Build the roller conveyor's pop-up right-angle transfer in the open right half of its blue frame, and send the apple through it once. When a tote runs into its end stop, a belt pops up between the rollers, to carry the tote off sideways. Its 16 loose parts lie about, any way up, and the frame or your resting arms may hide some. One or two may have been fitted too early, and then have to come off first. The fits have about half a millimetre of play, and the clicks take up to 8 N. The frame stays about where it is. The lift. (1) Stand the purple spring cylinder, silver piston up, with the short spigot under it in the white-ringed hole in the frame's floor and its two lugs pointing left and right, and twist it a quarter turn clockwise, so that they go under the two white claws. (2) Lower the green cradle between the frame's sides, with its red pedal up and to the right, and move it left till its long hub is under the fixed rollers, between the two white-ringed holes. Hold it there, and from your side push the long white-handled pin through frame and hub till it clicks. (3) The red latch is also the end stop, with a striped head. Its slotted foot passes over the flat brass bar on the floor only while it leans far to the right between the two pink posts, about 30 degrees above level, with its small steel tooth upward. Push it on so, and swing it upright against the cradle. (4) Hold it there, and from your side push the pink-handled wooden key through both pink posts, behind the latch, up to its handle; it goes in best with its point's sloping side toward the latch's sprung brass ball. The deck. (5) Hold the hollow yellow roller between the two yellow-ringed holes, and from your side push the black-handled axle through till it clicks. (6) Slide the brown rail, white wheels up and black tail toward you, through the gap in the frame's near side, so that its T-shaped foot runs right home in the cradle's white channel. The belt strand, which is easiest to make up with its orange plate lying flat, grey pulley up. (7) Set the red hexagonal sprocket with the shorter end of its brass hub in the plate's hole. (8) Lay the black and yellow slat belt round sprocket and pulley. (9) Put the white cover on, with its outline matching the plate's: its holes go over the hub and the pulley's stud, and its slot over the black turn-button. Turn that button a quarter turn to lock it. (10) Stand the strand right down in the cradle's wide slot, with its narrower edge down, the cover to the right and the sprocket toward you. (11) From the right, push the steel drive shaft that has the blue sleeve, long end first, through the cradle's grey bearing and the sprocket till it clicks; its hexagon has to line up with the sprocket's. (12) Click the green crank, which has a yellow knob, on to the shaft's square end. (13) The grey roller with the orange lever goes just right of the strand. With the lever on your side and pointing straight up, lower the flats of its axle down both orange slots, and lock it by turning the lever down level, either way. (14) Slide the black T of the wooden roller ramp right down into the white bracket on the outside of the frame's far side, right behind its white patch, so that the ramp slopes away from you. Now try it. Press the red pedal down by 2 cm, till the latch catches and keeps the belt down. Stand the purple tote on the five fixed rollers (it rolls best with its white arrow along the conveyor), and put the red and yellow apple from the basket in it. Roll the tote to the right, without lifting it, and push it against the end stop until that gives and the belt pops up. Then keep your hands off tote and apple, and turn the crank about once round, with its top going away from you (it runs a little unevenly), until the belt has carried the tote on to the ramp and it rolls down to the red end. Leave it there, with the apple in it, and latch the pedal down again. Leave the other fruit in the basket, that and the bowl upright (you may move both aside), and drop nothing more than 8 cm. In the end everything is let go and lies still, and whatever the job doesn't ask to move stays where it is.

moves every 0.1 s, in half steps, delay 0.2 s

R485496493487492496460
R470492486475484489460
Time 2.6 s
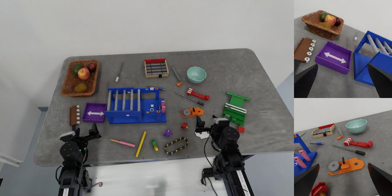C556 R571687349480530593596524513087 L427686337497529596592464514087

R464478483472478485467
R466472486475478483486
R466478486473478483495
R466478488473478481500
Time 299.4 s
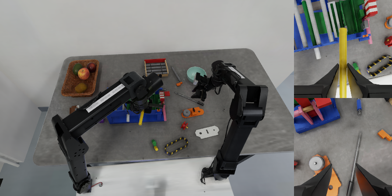C556 R564693385449585512531506595041 L496664345503597524599500486013

R551514489510512512500 L498506536500494500490
R572522483510518514500 L493510548500490500490
R544512492509512508500 L495506530500494500490
R539510487511510508500 L495506528500494500490
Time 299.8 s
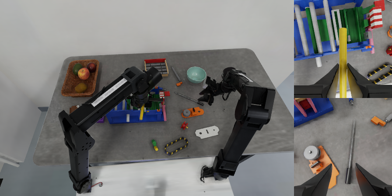C556 R574697383444581519539505592041 L495666352502597524600500491013

R547512478514514511500 L496508536500494498490
R566520469514520513500 L491514547500490500490
R540510483511512508500 L494510531502494500490
R513500496508502503500 L494510533502494498490
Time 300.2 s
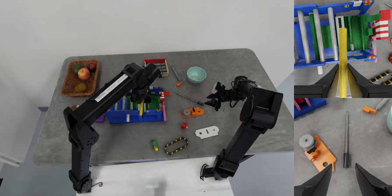C556 R584701379442576530548503588041 L494668358501597523600500496013

R498494502 L490514545502492498490
R498496500 L484520554502490500490
R498496500 L486518546500490500490
R500496500 L493508527
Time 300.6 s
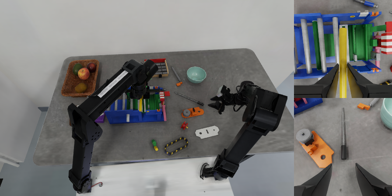C556 R588702378441573534551501586041 L492671366500597523600500501013

L498510520
L505514519502496498490
L505512519
L508510512
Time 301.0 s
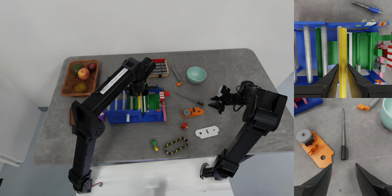C556 R588701378441573534551500586041 L491674371499597523600500505013

L511510506
L513510506
L513512504
L513512504
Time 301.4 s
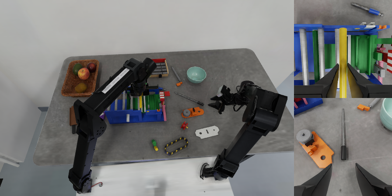C556 R587701378441573534551500586041 L492676372499597524600500506013

L513510504
L509508504
L504504503
hold
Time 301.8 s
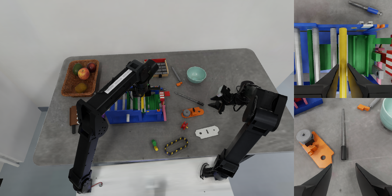C556 R587701378441573534551500586041 L494678372499597523600500505013

hold
hold
hold
R491514506500500500486
R482530511500502500486
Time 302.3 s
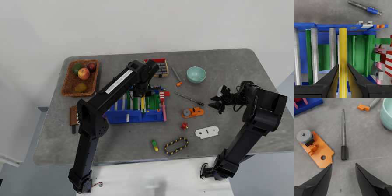C556 R587701378441573534551500586041 L494678373499597523600499506013

R479540516502502500492
R483540517
R491526515
R492518513
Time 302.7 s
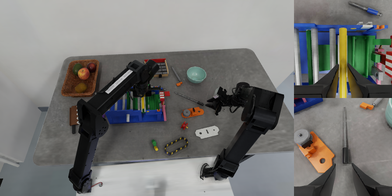C556 R584706379440573534550500586027 L494678373499597524600500506013

R490518510
R493516507
R495514507
R495514507
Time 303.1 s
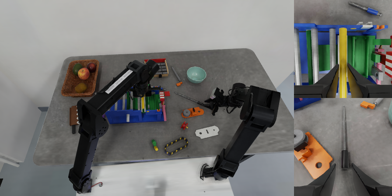C556 R582709381440572535550500586027 L494678373499597524600500506013

R495516507
R495518507
R495518507
R495518507
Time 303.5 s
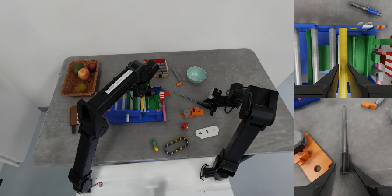C556 R580711381440572535550500586027 L494678373499597524600500506013

R499514506
R503510505
R504508503
R504508503
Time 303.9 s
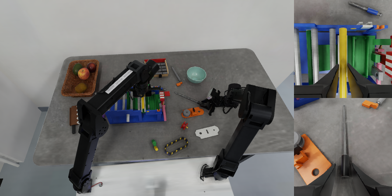C556 R579712382440572535550500586027 L494678373499597524600500506013

R504508503
R504508501
R504504501
hold
hold
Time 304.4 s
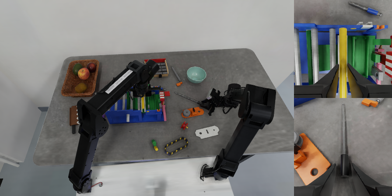C556 R579713382441572535551500586027 L494678373499597524600500506013

R500502500500500500473
R500500500500500500473
R500500500500500500487
R500500500500500500488
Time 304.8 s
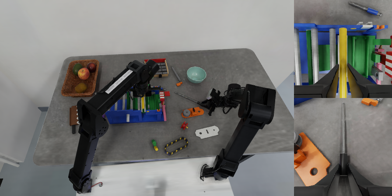C556 R579713382441573535551500586014 L494678373499597524600500506013

R500500500500500500488
R500500500500500500488
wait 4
R500488500 L504500503500500502490
R500478500 L505502505
R500472500 L506502503
R501478504
R501480504
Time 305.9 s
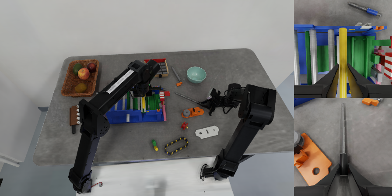C556 R579712382441573534551501586013 L495679373498597524600500506013

R501480504
R501476504
R501476504
R499476504
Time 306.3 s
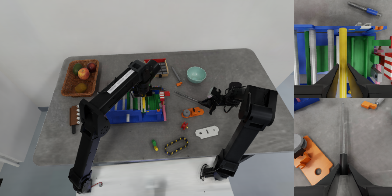C556 R579710382441573534551501586013 L495679373498597524600500506013

R499482504
R501486504
R501490504
R501490504
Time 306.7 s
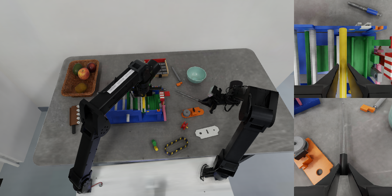C556 R579707382441573534551501586013 L495678373498597524600501506013

R501490504
R501490504
R499494504
R500496502
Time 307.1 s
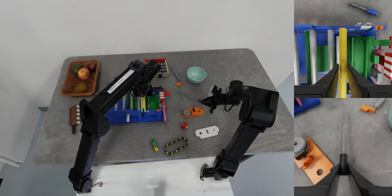C556 R579707382441573535551501586013 L495678373498597524600501506013

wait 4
L500506500
L500512500
L500514502
L500512502
L500512502
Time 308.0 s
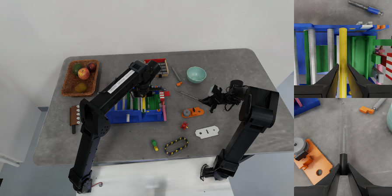C556 R579706382441573535551500586013 L495680373497597523600501506013

L497510504
L499510504
L497512504
L497512504
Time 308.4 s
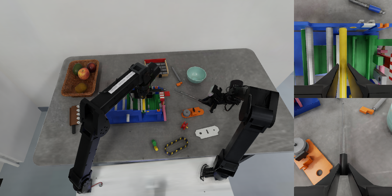C556 R579706382441573535551500586013 L495683373498597523600501506013

L497512504504500501490
L497512504
L499510504
L501504506
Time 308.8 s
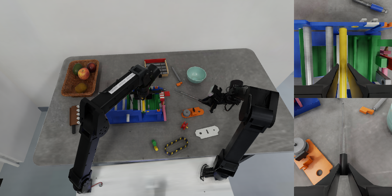C556 R579706382441573535551500586013 L495685373497597524600501506013

L501500508
L505500507
L509500506
L508500503
